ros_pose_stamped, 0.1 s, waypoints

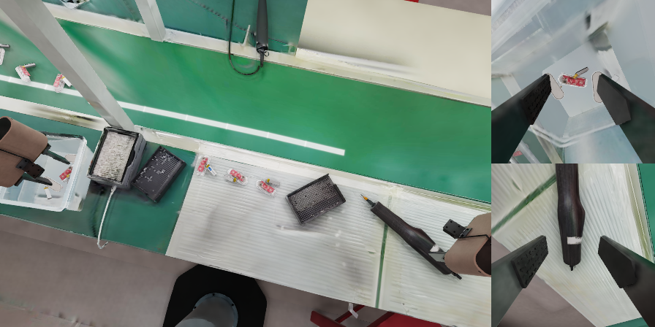R 413 -538 98, 1 0 -100, 84 -54 1, 65. L 378 453 76, 4 -25 -97, -90 41 -14, 61. Camera 267 -85 881, 29 7 -96, 23 -97 0
right_pose: {position: {x: 0.4129, y: -0.5377, z: 0.0984}, orientation: {x: 0.876, y: 0.482, z: 0.005, w: 0.002}}
right_gripper: {position: 0.0651}
left_pose: {position: {x: 0.3780, y: 0.4533, z: 0.0762}, orientation: {x: 0.531, y: -0.838, z: 0.116, w: 0.049}}
left_gripper: {position: 0.0615}

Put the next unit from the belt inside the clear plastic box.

right_pose: {position: {x: 0.4114, y: -0.5382, z: 0.0962}, orientation: {x: 0.876, y: 0.482, z: -0.003, w: 0.001}}
right_gripper: {position: 0.0647}
left_pose: {position: {x: 0.3796, y: 0.4544, z: 0.1340}, orientation: {x: 0.530, y: -0.838, z: 0.121, w: 0.046}}
